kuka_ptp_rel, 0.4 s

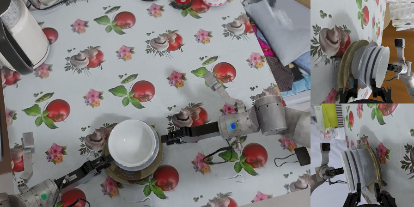R joints 23 50 -60 -96 120 38 4, 320 -33 72, 11 90 -41, -6 -41 -91, 28. L joints -2 72 47 -105 -123 28 -17, 302 136 72, 32 -86 -40, 14 -38 91, 27. Camera 133 52 878, 34 -9 -94, -24 -97 0

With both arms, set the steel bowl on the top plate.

R: PTP_REL {A1 -0.04, A2 3.63, A3 1.12, A4 -2.82, A5 1.75, A6 0.68, A7 -0.05}
R: GRIP(29.8)
L: PTP_REL {A1 1.12, A2 4.96, A3 -0.83, A4 -2.47, A5 -2.27, A6 -0.13, A7 -1.55}
L: GRIP(29.9)
